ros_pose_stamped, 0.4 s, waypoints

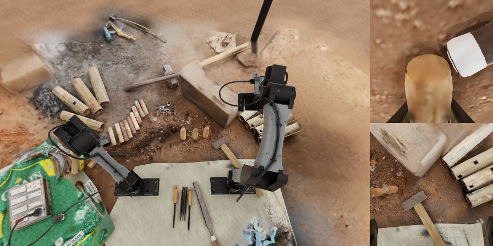R 268 -279 403, 45 -2 -89, -4 -100 0, 98. L 176 493 21, -21 10 -97, -53 -85 2, 31. Camera -158 -1 1064, 46 0 -89, -2 -100 0
right_pose: {position: {x: 0.2678, y: -0.2795, z: 0.4028}, orientation: {x: 0.973, y: -0.017, z: 0.230, w: 0.005}}
right_gripper: {position: 0.0982}
left_pose: {position: {x: 0.1758, y: 0.4932, z: 0.0206}, orientation: {x: -0.955, y: 0.274, z: 0.114, w: 0.020}}
left_gripper: {position: 0.0314}

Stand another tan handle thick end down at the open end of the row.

right_pose: {position: {x: 0.2679, y: -0.2794, z: 0.4031}, orientation: {x: 0.973, y: -0.017, z: 0.231, w: 0.005}}
left_pose: {position: {x: 0.1798, y: 0.4988, z: 0.0301}, orientation: {x: -0.955, y: 0.274, z: 0.113, w: 0.022}}
left_gripper: {position: 0.0152}
